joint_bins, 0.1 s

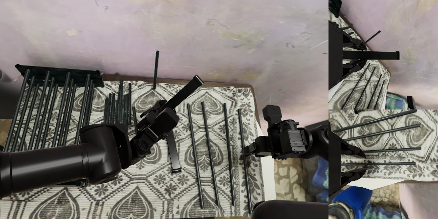R joints -46 -64 59 -122 -156 35 -87, 315 -216 73, 0 0 -100, -4 -100 0, 37. L joints 57 112 33 -141 74 8 37, 438 126 185, 76 -44 -48, -61 -73 -30, 35. Camera 141 214 853, 40 -10 -91, 0 -99 12

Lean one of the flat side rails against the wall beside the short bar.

128 128 128 128 128 128 128 102 148 144 140 143 129 106 148 0
